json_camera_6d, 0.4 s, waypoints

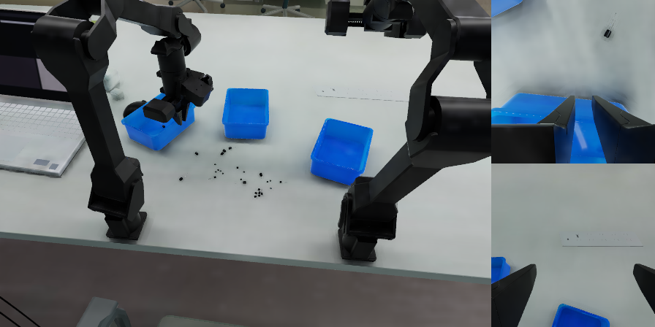R 254 -280 669, 8 -8 99, 99 7 -8, 86. L -162 -112 791, -1 70 71, -42 64 -64, 15. Camera 557, 1 -70 -71
{"right": {"position": [0.254, -0.280, 0.669], "rotation": [0.063, -0.995, -0.082, 0.995, 0.070, -0.077], "gripper": 0.086}, "left": {"position": [-0.162, -0.112, 0.791], "rotation": [0.906, 0.308, -0.290, -0.423, 0.642, -0.640], "gripper": 0.015}}

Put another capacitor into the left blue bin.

{"right": {"position": [0.254, -0.280, 0.669], "rotation": [0.062, -0.995, -0.083, 0.995, 0.069, -0.077], "gripper": 0.086}, "left": {"position": [-0.124, -0.062, 0.766], "rotation": [0.675, 0.530, -0.514, -0.738, 0.475, -0.480], "gripper": 0.016}}
